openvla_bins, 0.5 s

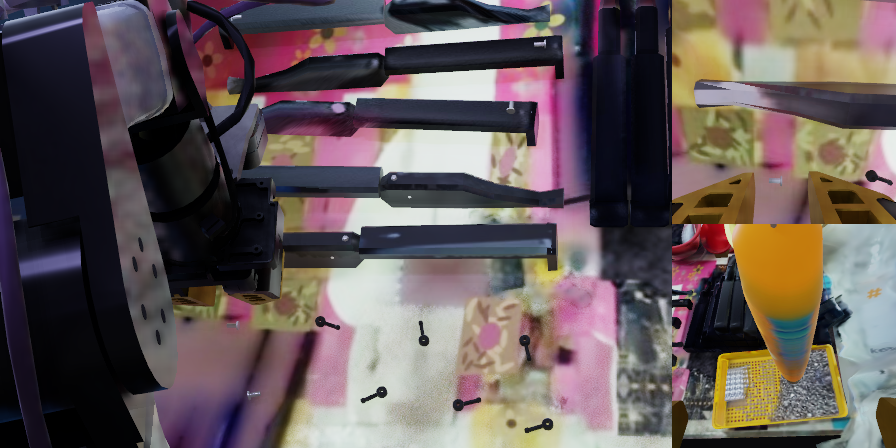R 322 -23 442, 20 -37 91, 98 1 -21, 93. L -69 41 832, 19 50 84, 98 -6 -18, 23. Camera 714, -18 -56 -81

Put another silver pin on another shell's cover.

128 128 128 128 128 128 255 128 128 128 128 128 128 64
